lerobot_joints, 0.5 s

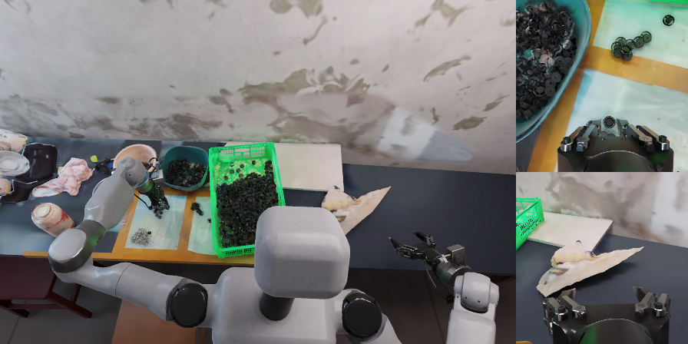R joints -131 53 109 122 50 -34 -52, 298 -452 165, 76 31 -57, 36 -93 -2, 88. L joints 139 16 -95 -82 -23 18 71, 456 456 12, 5 -19 -98, -96 -27 0, 23. Camera -154 25 1205, 56 3 -83, 5 -100 -1
{"right_j1.pos": -130.7, "right_j2.pos": 52.8, "right_j3.pos": 108.6, "right_j4.pos": 121.6, "right_j5.pos": 50.4, "right_j6.pos": -33.6, "right_j7.pos": -52.0, "right_grip.pos": 100, "left_j1.pos": 139.3, "left_j2.pos": 16.0, "left_j3.pos": -95.2, "left_j4.pos": -81.6, "left_j5.pos": -22.5, "left_j6.pos": 17.5, "left_j7.pos": 71.3, "left_grip.pos": 26}

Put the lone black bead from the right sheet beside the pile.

{"right_j1.pos": -130.7, "right_j2.pos": 52.8, "right_j3.pos": 108.6, "right_j4.pos": 121.6, "right_j5.pos": 50.4, "right_j6.pos": -33.6, "right_j7.pos": -52.0, "right_grip.pos": 99, "left_j1.pos": 137.1, "left_j2.pos": 15.2, "left_j3.pos": -95.6, "left_j4.pos": -84.1, "left_j5.pos": -21.5, "left_j6.pos": 19.8, "left_j7.pos": 73.2, "left_grip.pos": 37}
